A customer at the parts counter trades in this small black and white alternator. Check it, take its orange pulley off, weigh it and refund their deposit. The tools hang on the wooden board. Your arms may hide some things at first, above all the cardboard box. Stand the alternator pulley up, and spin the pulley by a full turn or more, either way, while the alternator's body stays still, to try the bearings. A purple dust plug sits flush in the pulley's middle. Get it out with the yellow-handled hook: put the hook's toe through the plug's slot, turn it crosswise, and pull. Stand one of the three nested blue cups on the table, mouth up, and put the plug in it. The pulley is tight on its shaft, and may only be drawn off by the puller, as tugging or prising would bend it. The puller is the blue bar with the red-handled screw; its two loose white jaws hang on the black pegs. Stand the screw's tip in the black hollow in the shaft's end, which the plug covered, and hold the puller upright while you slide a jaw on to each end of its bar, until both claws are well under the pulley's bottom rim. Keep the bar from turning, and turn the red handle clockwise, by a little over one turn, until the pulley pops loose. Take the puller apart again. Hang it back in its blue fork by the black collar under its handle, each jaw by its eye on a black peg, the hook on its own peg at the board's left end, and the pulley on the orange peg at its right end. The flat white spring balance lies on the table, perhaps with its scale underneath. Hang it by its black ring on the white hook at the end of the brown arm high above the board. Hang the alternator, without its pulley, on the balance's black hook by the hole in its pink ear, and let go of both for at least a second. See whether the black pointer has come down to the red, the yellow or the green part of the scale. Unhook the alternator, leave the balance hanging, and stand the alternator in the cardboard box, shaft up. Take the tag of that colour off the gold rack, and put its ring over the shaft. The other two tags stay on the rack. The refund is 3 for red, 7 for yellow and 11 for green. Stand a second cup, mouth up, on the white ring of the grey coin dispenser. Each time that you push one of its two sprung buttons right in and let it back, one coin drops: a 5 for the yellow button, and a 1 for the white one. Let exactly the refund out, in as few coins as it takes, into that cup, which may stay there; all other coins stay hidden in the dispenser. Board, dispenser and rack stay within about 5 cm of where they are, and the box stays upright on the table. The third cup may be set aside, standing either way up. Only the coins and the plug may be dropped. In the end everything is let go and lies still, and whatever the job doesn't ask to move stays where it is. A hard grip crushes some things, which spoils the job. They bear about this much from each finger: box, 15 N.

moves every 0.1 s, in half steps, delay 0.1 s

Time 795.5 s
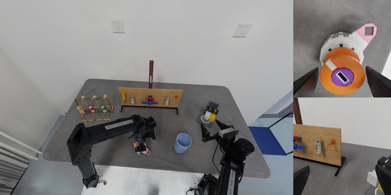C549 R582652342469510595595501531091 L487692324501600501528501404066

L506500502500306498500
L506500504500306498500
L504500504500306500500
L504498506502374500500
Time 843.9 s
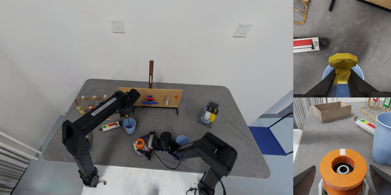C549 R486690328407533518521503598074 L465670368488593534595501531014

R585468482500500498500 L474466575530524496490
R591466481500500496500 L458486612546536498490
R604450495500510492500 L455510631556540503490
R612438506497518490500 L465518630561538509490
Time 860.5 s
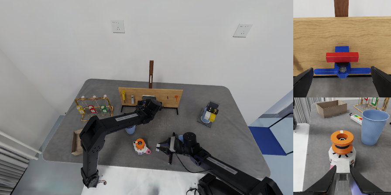C549 R512680321409537521524502597016 L502665393502541591600501497080

L501510522
L502520544
L505524550
L504522546
L508514538
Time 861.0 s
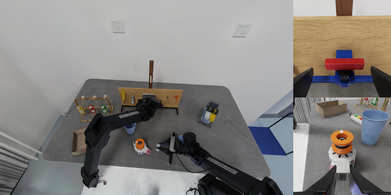C549 R512680321409537521524503597016 L501669400500542591600502499080

L508512534
L505506520502502500466
L504502508502502500466
L506500502500502500478
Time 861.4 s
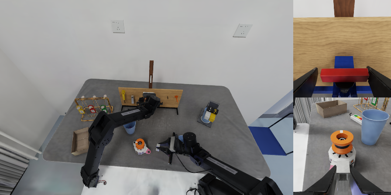C549 R512680321409537521524503597016 L502671405501541591600501499063

L502500502500502500489
L500500500500502500489
L500500500500502500489
hold
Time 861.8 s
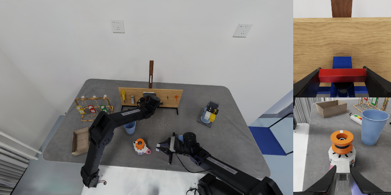C549 R512680321409537521524502597016 L502671405501541591600501498058

hold
hold
hold
hold
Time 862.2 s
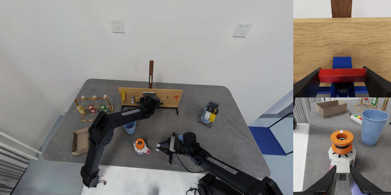C549 R512680321409537521524502597016 L502671406502541591600501498058

hold
L500490500
L500482500
L499482480
L498482460
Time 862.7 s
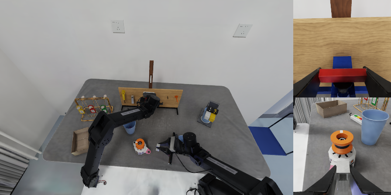C549 R512680321409537521524502597016 L502671405502542591600502497058

L501488446
L499492446
L491490434
L486486423504498496490
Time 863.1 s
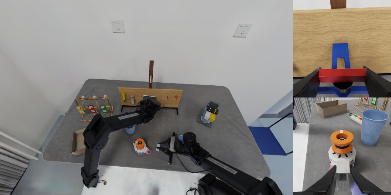C549 R512680321409537521524502597016 L502670394503543590600503495058

L479476401502504496490
L472468387502506496490
L468462382502508496490
L468464382500508498490
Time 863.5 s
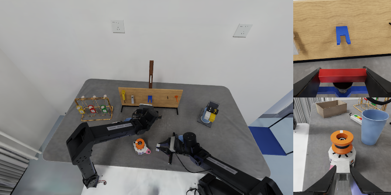C549 R512680321409537521524502597016 L499666374508543590599502490058

L466470380500508500490
L464474378502508500490
L464490384504506500490
L464502390504506500490
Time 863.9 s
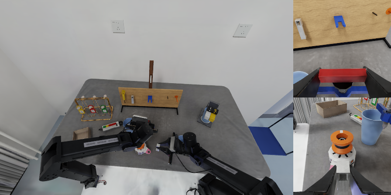C549 R512680321409537521524503597016 L494662353516544589598501482058

L469512409504504500490
L472514429504502498490
L480512457
L485506475504498498490
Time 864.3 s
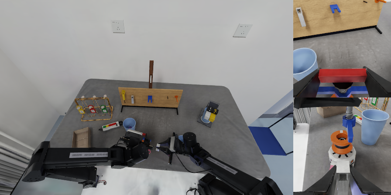C549 R512680321409537521524503597016 L489665333522543587597502475058

L490498493506496498490
L492492500506496498490
L494490504504496498490
L496488502504496496490
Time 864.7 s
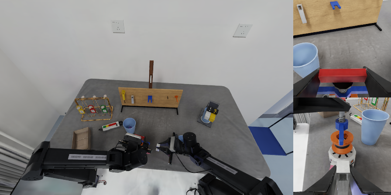C549 R512680321409537521524503597016 L488666330522543588597502475058

L496490502
L496490502
L498492502
L500494502
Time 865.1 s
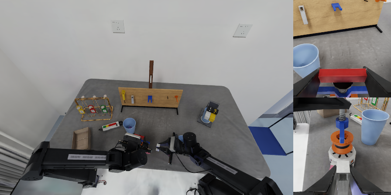C549 R512680321409537521524503597016 L488666330521542588597501476058

hold
hold
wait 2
R490502503 L502510498
R480504505 L502520498
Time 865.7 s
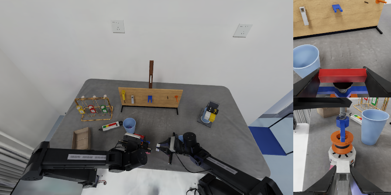C549 R512680321409537521524503597016 L488665331521541589597501476058

R474506507502502502490 L502526498
R472502509 L502522498
R472502509 L502520498
R472502509 L500522500
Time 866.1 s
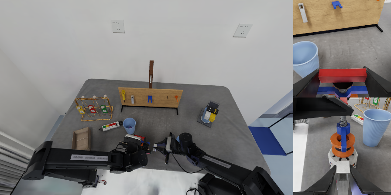C549 R508682321409537521524503597016 L488669330521541589597501476058

R482498509 L500516500
R494496504 L500506500
R498496502 L500504500
L500504500
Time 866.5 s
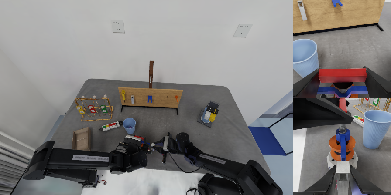C549 R505683322409536522524502597016 L488670330521541589597501477058

L500504500
L500504500
L500504500
L500504498
L500504498
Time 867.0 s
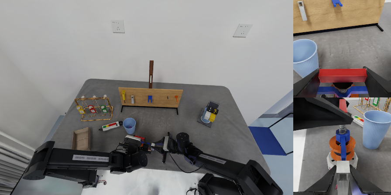C549 R505682323409536522524502597016 L488670330521540589597501477058

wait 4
R496500502
R492500504502500498490
R494502504
R498502502
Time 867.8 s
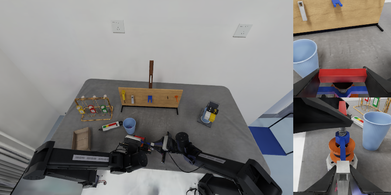C549 R504682323409536522524501597016 L488670330521540589597501477058

R496504500
R492502500
R490502503
R490500505
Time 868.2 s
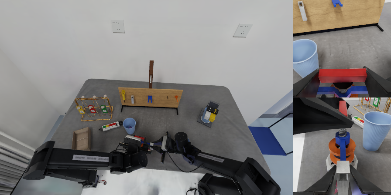C549 R503682323410537522524501597016 L488670330521540589597501477058

R490502505
R490502503
R494502502
hold
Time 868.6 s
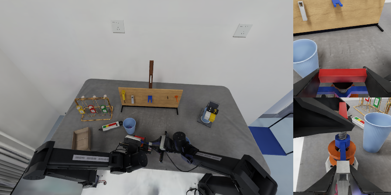C549 R501682324410537522524501597016 L488670330521540589597500477058

hold
hold
R492500502
R484500503498500502490
R474500505
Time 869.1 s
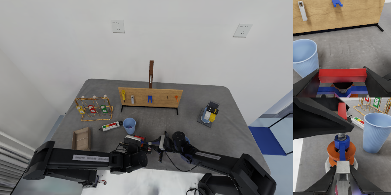C549 R500682324410537522524501597016 L488670330521540589597500477058

R470500508
R470498510
R474498507
R478500505
